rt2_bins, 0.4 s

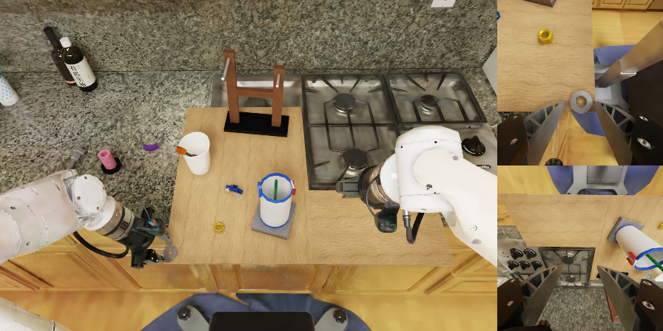R 377 -212 244, 43 0 -91, -1 100 -1, 59. L 317 240 30, -3 -42 -90, -100 -1 3, 45. Camera -3 -2 877, 57 4 -82, 3 -100 -3

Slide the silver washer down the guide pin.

0 128 128 128 128 128 128 76 128 128 128 128 128 128 172
